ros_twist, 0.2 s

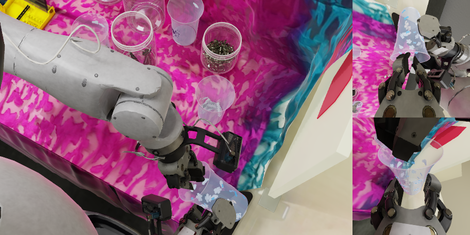R 264 -206 113, 99 -11 -12, 3 -61 79, 69. L 264 -141 150, -17 -44 -88, -92 -25 30, 6. Camera 136 -182 946, 28 15 -95, 48 -88 0

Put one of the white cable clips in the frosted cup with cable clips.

right_twist: {linear: {x: 0.000, y: 0.000, z: 0.000}, angular: {x: 0.00, y: 0.00, z: 0.00}}
right_gripper: {position: 0.028}
left_twist: {linear: {x: 0.000, y: 0.001, z: 0.000}, angular: {x: 0.00, y: 0.00, z: 0.00}}
left_gripper: {position: 0.021}
